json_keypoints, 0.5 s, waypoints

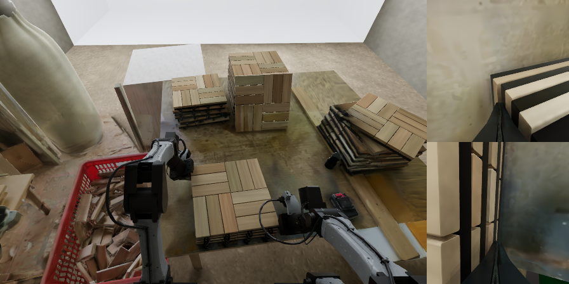R 213 -161 50, 26 40 -88, 18 -92 -36, 0. L 420 175 42, 6 -38 -92, 7 -92 38, 0. Camera -69 63 825, 66 1 -75, 1 -100 -1
{"right": {"points": [181.5, -208.6, 155.4, 211.1, -151.8, 53.5, 214.7, -170.1, 46.3]}, "left": {"points": [412.2, 220.9, 153.0, 420.3, 166.0, 46.2, 418.9, 184.4, 38.5]}}

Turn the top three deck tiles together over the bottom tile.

{"right": {"points": [179.2, -206.5, 154.1, 205.9, -145.3, 53.8, 209.6, -163.3, 45.8]}, "left": {"points": [411.2, 218.0, 153.0, 419.2, 160.1, 47.7, 418.0, 178.3, 39.5]}}
